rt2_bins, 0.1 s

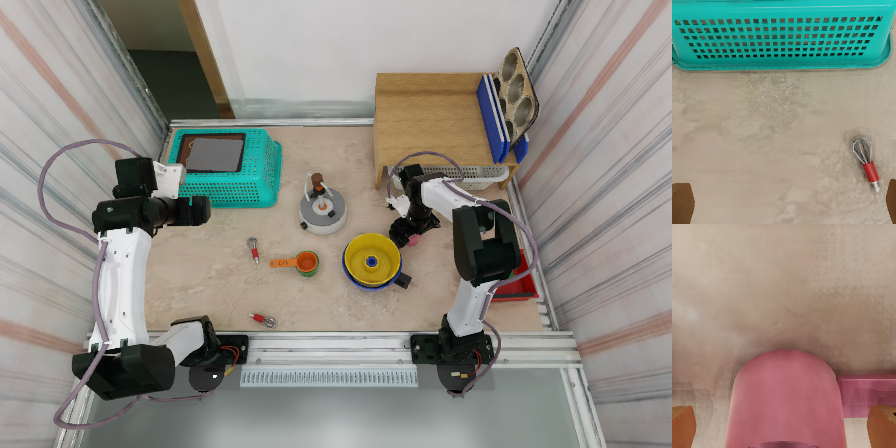R 309 -232 22, -2 0 -100, 55 -84 -1, 73. L 272 331 239, 56 0 -83, 0 -100 0, 82. Camera -168 -28 960, 48 1 -88, 0 -100 -1

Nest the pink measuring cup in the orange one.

0 128 128 128 128 128 128 56 128 128 128 128 128 128 29
